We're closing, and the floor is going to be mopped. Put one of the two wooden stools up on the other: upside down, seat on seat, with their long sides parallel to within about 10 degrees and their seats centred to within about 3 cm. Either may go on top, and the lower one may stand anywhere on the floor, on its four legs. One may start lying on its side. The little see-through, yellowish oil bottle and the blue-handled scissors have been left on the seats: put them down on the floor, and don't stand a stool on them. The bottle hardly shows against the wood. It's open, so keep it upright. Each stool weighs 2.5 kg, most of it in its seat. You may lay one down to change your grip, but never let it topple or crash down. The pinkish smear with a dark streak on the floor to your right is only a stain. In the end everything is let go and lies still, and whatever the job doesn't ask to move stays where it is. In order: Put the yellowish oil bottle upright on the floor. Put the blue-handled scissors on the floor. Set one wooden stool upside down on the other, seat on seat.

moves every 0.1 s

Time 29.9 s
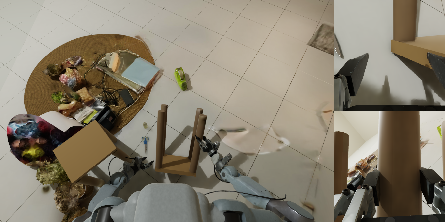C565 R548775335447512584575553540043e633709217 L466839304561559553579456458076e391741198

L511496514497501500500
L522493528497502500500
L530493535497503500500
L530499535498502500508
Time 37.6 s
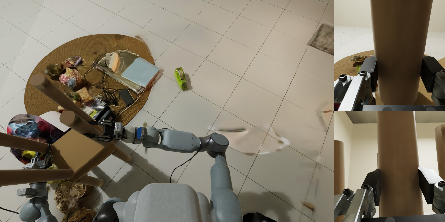C565 R412656306415447500504495600043e563722301 L336719306485501599599496515044e404719161

R498503501 L503487501503501501490
R498503502 L503486502503501501490
R498503502 L503486502503501501490
R498502501 L502486502503501501490
R498502501 L502486501503501501490
R498503501 L503489501503501501490
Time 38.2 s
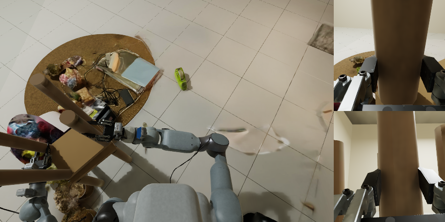C565 R412655306416446501504495600043e563722301 L336718306485500599599495515044e404719161

R498504500 L503492501
R498504501 L504494502
R498504501 L504495502
R498504501 L504495502
R499513503497501499490 L505504503499502500490
R500523506495502499490 L507514504497503500490
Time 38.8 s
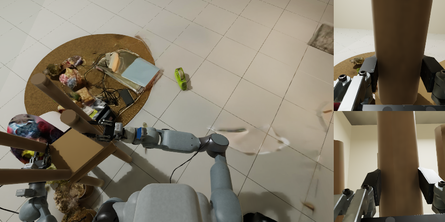C565 R412656307416446503505497600043e563723300 L336718306485500599599496515044e404719161

R501530506495503498490 L508522505496504500490
R501531505496503498490 L508524505496504500490
R500524502497501498490 L507517504498503500490
R498520501e505499500 L506512502
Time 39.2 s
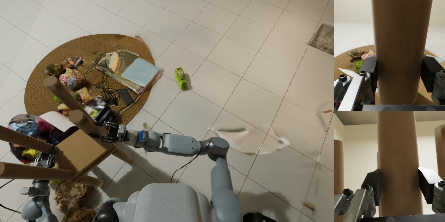C565 R413665309416447508508502600043e565727297 L337727307488505599599496512044e402718161

R498516499e504497502 L505509502
R498516498 L505509502
R498512498 L506505502
R498510500 L506503502
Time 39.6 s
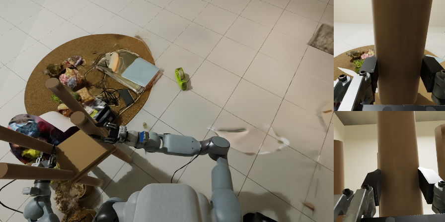C565 R413667309416446508508502600043e566726298 L337728307488504599599497512044e403719162

R497509500 L505503502
R497509500 L505503502
R497510500 L505503502
R497510500 L504503501
R498509500 L504502501
R498508500 L504502501
R497508500500500498517 L504502501499501500517
R497508500500500498517 L504502501499501500517
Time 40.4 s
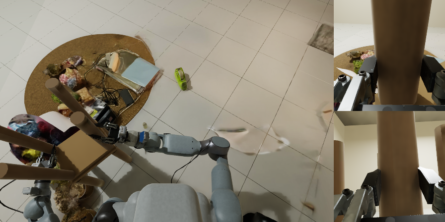C565 R413668309416447507508502600048e566726298 L338727307489503599599497511050e402719162

R498508500500500498515 L504503501499501500515
R500503500500500500506 L499512498497500499505
L498512498
L497508498
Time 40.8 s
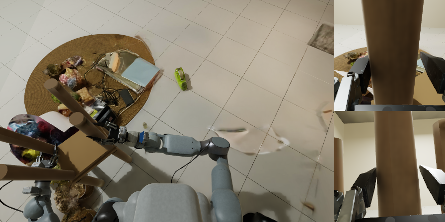C565 R413669309415448508508502600058e566727297 L339727308490503599599497510060e402719162

L498505498
R506502499500500500533 L499503492499499500532
R512506499500500500533 L501501486500499500532
R522511499500500500524 L501499475500500500523
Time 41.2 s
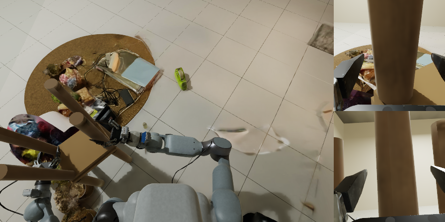C565 R416671309415448508508502600087e570727296 L339729304490504599599497511088e405718160

R527513497500500500507 L499497467500500500506
R529509497 L492498463
R529505495 L487499463
R522498496 L484499472
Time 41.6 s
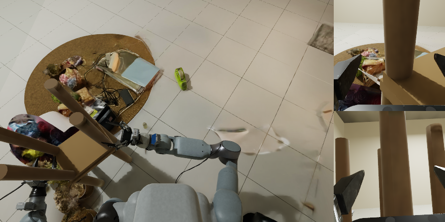C565 R427675308415448508508502600091e580728292 L336728290490504599599496510091e410715155

R515494498 L483500479
R508494498 L491500490
R503497500 L496499496
R501498500
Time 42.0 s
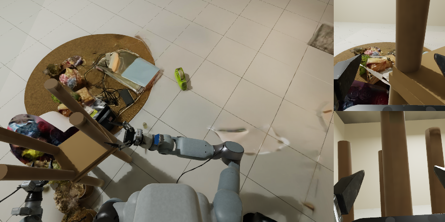C565 R430674308415448508508502600091e583727291 L333729287489504599599497511091e410714155

R501498500
R501498500
R501498500
hold
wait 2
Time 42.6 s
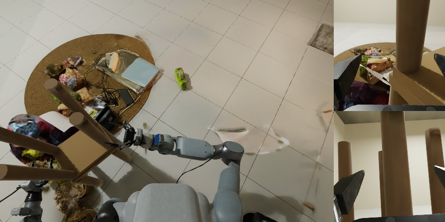C565 R430674307415448508508502600091e583727291 L333728287489504599599497511091e410714155

hold
hold
hold
hold
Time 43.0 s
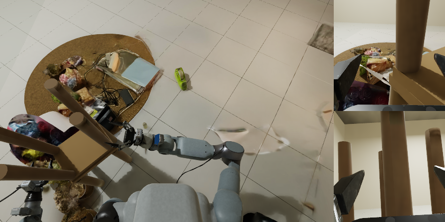C565 R430674307415448508508502600091e583727291 L333728287489504599599497511091e410714155

hold
hold
hold
hold
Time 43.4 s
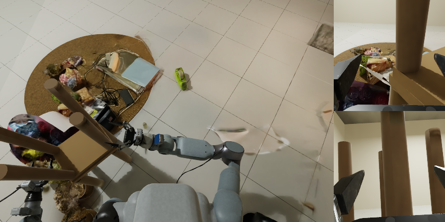C565 R430674307415448508508502600091e583727291 L333728287489504599599497511091e410714155

done
